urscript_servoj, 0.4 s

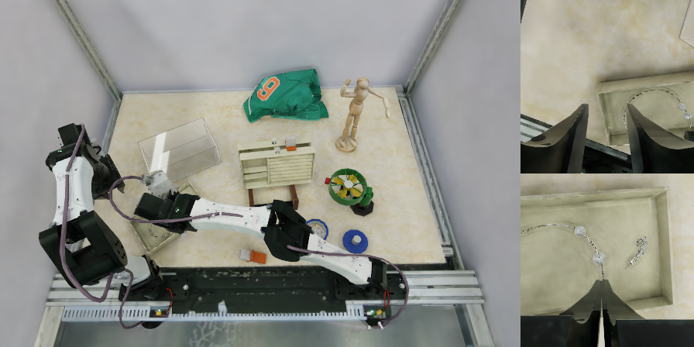R joints 76 148 137 -47 33 31, 218 251 62, 62 31 -72, 53 -84 10, 1. L joints 26 80 67 -57 -1 -4, 250 429 136, 28 17 -94, 51 -86 -1, 35. Camera -165 -23 952, 50 2 -87, 0 -100 -3
servoj([1.3322, 2.5875, 2.3967, -0.8217, 0.5755, 0.5444]) # right
rq_move(252) # right
servoj([0.4550, 1.4042, 1.1722, -0.9923, -0.0211, -0.0752]) # left
rq_move(150) # left

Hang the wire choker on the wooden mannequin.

servoj([1.3378, 2.5120, 2.4156, -0.8064, 0.5735, 0.5507]) # right
rq_move(255) # right
rq_move(148) # left
